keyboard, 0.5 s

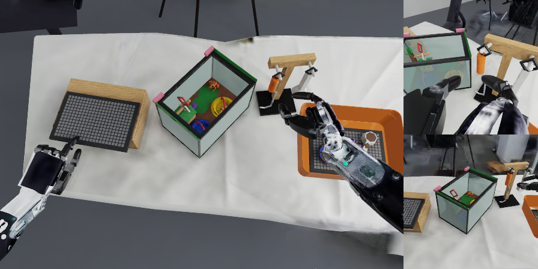R 188 596 312, -57 40 72, 78 1 62, 31, tips 20 0 148, 13 52 147, 0 30 93, -13 21 91, -33 33 92. L -302 699 249, 59 35 72, 22 -94 27, 44, tips 19 0 149, 29 67 138, 28 31 78, 40 30 74, 52 31 72. Camera 770, 0 93 37, 100 0 0

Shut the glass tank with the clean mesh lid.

R> z6 L> a2 r3 w7 i5 l4 x10 thumb 0 4 0 index 0 -3 0
